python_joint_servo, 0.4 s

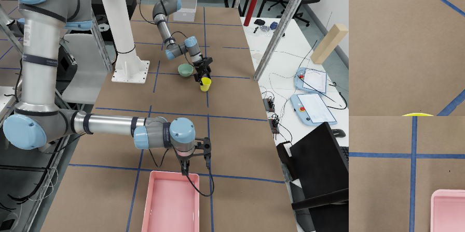R joints 92 -99 98 -82 136 3, 448 -819 224, 9 5 -99, 3 -100 -4, 88. L joints -28 -156 -49 -138 -89 -35, 580 -153 71, 44 -37 -82, -65 -76 0, 87. Camera 414 -1115 998, -4 57 -82, 100 7 0
right.servo_j([1.606, -1.730, 1.718, -1.429, 2.381, 0.052])
right.gripper.move(0.088)
left.servo_j([-0.483, -2.727, -0.851, -2.407, -1.548, -0.606])
left.gripper.move(0.087)

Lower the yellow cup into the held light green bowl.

left.servo_j([-0.485, -2.738, -0.834, -2.415, -1.550, -0.605])
left.gripper.move(0.038)
